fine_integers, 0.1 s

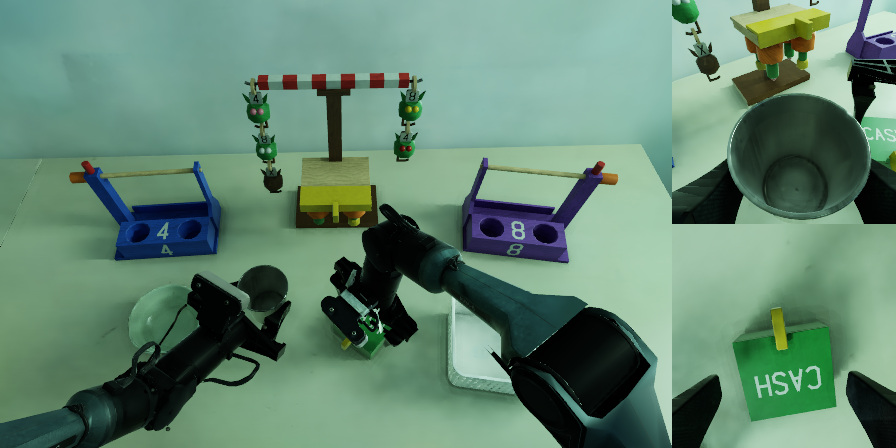R 302 -52 67, -5 11 -99, 75 66 3, 99. L 308 111 134, 76 -47 -45, -53 -85 -2, 71. Camera 16 -12 766, 56 1 -83, 0 -100 -2
30193,-5226,6711,-12532,-27754,-1152,9865,30824,11061,13393,23626,-7014,14690,7071

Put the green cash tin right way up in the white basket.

31214,-5371,7750,-10765,-29000,-333,9980,30818,11032,13414,23627,-7014,14690,5195
